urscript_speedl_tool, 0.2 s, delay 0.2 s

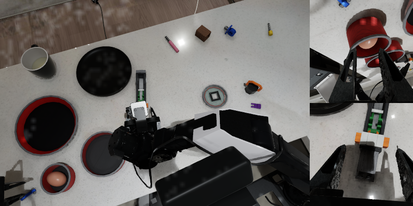R -44 661 188, -13 58 80, 99 2 15, 63. L -364 625 -39, 38 89 23, -2 -24 97, 27. Camera 718, 0 95 32, 100 0 0

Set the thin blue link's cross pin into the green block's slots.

speedl(in_tool([0.000, 0.000, 0.000, 0.00, 0.00, 0.00]), a=5) # right
rq_move(95) # right
speedl(in_tool([0.081, -0.042, -0.011, -0.08, -0.20, -0.66]), a=5) # left
rq_move(184) # left
